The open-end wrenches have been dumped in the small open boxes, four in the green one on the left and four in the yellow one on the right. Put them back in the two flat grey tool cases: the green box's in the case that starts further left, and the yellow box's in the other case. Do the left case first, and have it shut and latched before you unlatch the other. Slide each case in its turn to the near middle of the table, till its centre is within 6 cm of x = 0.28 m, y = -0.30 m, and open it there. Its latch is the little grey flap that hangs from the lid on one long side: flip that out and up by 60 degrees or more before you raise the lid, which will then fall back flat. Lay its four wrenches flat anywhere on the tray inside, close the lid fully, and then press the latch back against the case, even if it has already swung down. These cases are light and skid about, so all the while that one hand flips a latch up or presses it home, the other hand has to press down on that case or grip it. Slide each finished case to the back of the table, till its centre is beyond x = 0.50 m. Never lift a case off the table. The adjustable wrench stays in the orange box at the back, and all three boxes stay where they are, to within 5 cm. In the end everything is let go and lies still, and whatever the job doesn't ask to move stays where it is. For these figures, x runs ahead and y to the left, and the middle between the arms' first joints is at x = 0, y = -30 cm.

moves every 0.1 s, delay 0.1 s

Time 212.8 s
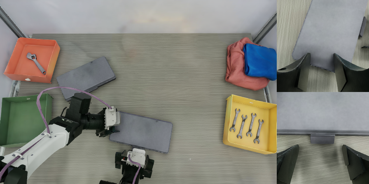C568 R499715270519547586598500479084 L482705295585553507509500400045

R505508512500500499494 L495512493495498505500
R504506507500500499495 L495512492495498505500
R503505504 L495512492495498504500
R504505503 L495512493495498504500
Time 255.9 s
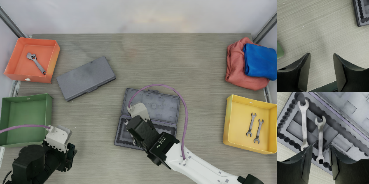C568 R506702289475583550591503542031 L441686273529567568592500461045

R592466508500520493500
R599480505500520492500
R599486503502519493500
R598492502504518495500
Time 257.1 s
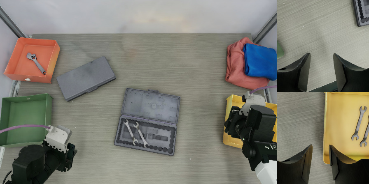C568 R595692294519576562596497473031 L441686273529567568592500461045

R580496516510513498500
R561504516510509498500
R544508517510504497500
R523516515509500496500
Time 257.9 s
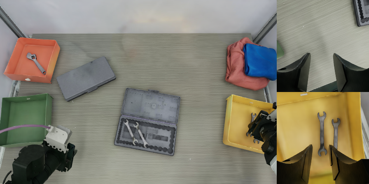C568 R617709293528575560591499458031 L441686273529567568592500461045

R504498506505499498500
R503494506504499498500
R502496504503499498500
R502497502
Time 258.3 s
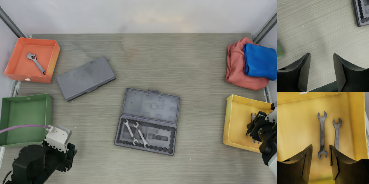C568 R618709294529573562591499459031 L441686273529567568592500461045

R501497502
R501498501
hold
hold
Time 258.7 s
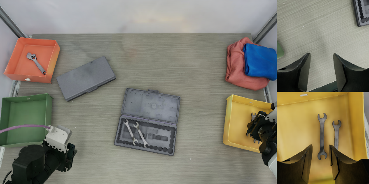C568 R618709295529572563591499459031 L441686273529567568592500461045

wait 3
R500501502500500501500
R500504504
R501510509497499502500
R502516514495499503500
R502519514494499504500
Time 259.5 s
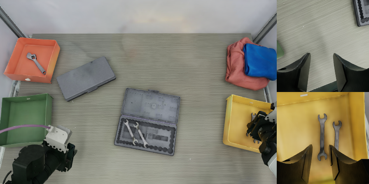C568 R618712295527574561592499460031 L441686273529567568592500461045

R503513517496499503500
R503506514
R502502512499499501500
R501502509
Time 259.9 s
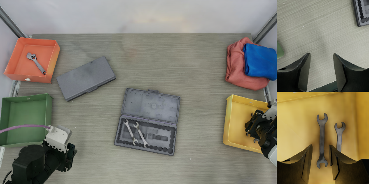C568 R620716297526577559592500460031 L441686273529567568592500461045

R500502507
R499503506
R499503505
R499502505
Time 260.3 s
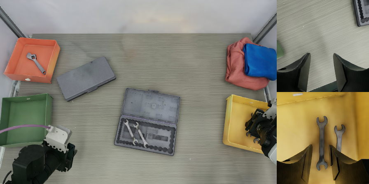C568 R620716298526577559592500460031 L441686273529567568592500461045

R498503504
R498503504
R498503503
R497503501
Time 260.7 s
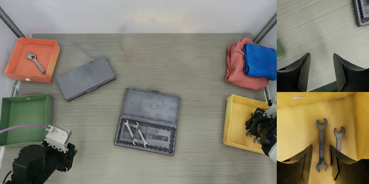C568 R621716299526576559592500460031 L441686273529567568592500461045

R496503499
R496503498
R496502498
R496502497
R497502497
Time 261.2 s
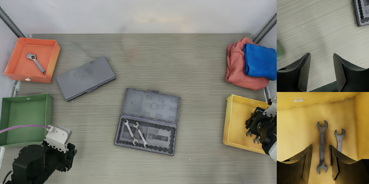C568 R620716300525577559592500461031 L441686273529567568592500461045

R498502497
R498502497
R498502497
R499502497498501501476
R498502497498501501476
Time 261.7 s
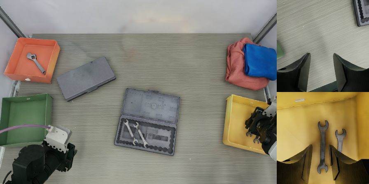C568 R620716299525577559592500461024 L441686273529567568592500461045

R498502497499501501483
R499502498499501501487
R499502498499501501487
R499502498499501500487
R498498497500501500490
R498494495
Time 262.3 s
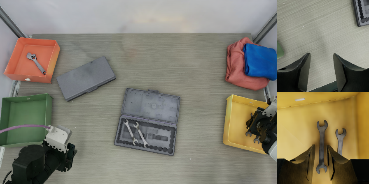C568 R620716299525577558592500460021 L441686273529567568592500461045

R496477492501500500490
R495461489502500499490
R492437493504499498490
R492415504507499496490
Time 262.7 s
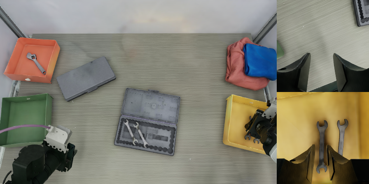C568 R616712294523581554592501460021 L441686273529567568592500461045

R472422510510489496490
R453439511512481496490
R431469500509475498490
R419487494507472499490
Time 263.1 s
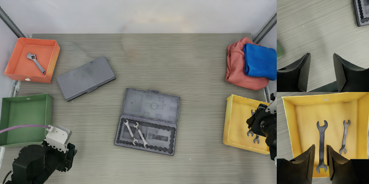C568 R603693297516576563596502473021 L441686273529567568592500461045

R415495491506471499490
R416494493507471499490
R418489497510472500490
R418488500511473501490
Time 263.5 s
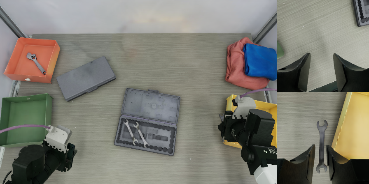C568 R574694291493578563600503508021 L441686273529567568592500461045

R420491501511474502490
R422492504511475502490
R427495508512483503490
R429498512513489503490
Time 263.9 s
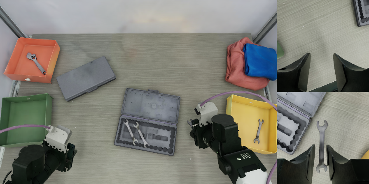C568 R547696286472578556592506539021 L441686273529567568592500461045

R432501514513497504490
R433501515513502505490
R437501517513505506490
R439500518513506507490
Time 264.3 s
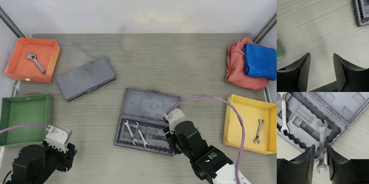C568 R527705281469580551587503549021 L441686273529567568592500461045

R449492523514506508490
R456483526515506509490
R468475530515506510490
R477472530514505510490
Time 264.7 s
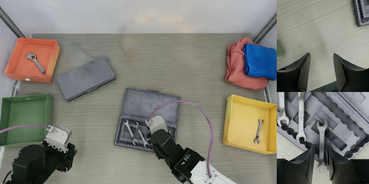C568 R517711279471581551587501548021 L441686273529567568592500461045

R483472529513505510490
R486474527513504509490
R486474526512503509490
R486475526512503508490
